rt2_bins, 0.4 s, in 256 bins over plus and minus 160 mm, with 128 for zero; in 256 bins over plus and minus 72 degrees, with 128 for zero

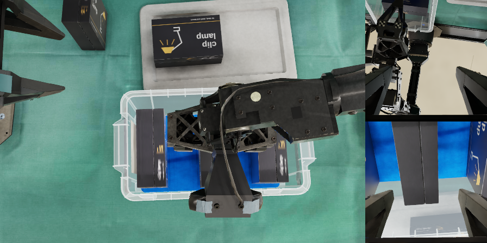R -64 -33 180, 0 4 -100, -1 100 4, 64. L 0 170 359, -1 -71 -71, 99 10 -11, 64. Camera -153 9 790, 18 1 -98, 1 -100 -1

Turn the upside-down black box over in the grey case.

0 128 128 128 128 128 128 1 128 128 128 128 128 128 3
